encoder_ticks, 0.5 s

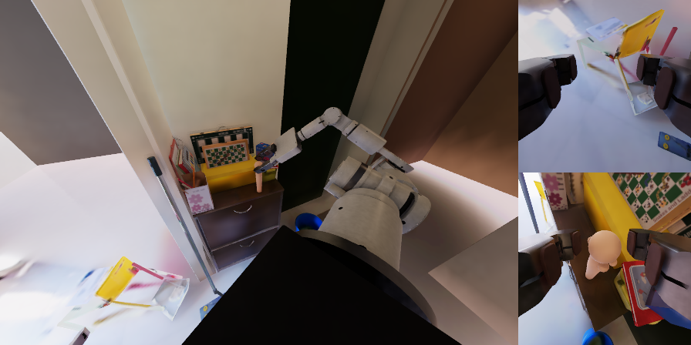R joints 104 -16 99 94 -87 69 -43, 523 -577 211, 68 30 -67, 58 -78 24, 82. L joints -80 -89 106 -99 19 44 -27, 667 429 -233, 74 0 -67, 2 -100 2, 102. Torso joints 217. Base. Head -50 36. Camera 33 -46 670, 54 -61 -58, -75 -66 -1
3234,1869,3178,3118,1054,2838,1561,82,1142,1033,3256,917,2263,2548,1744,102,217,0,0,2048,1480,2458

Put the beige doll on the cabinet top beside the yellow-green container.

3222,1868,3219,3118,1055,2868,1561,81,1142,1033,3256,917,2263,2548,1744,102,217,0,0,2048,1480,2458
